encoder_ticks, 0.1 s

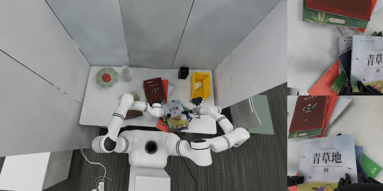R joints 17 67 -129 -84 -87 -51 168, 283 -286 70, 12 35 -93, 33 -90 -30, 22. L joints -85 -115 157 70 105 46 -292, 224 -139 73, 0 -35 -94, 34 -88 33, 15. Camera 16 49 1310, 30 1 -95, 6 -100 0
2236,2806,586,1097,1062,1469,3962,22,1080,741,3833,2846,3244,2575,-1275,15

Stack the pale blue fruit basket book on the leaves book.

2276,2832,555,1029,1003,1485,4090,19,1138,813,3852,2928,3276,2536,-1270,13
